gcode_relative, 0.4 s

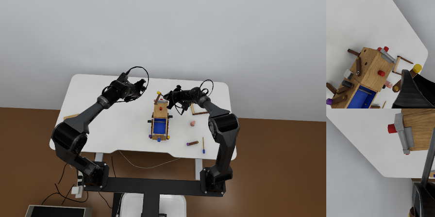R 417 -41 265, 36 61 -71, -92 37 -15, 6. L 393 91 362, 53 -36 -77, 47 -63 62, 37. Camera -146 -27 1200, 47 0 -89, 5 -100 2

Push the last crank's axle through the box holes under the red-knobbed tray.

T1 G91 G1 X1.2 Y18.9 Z11.4 A2.0 B-0.2 C-2.9 S0.0
T2 G91 G1 X10.4 Y-16.6 Z10.0 A1.1 B-2.7 C-4.3 S37.5
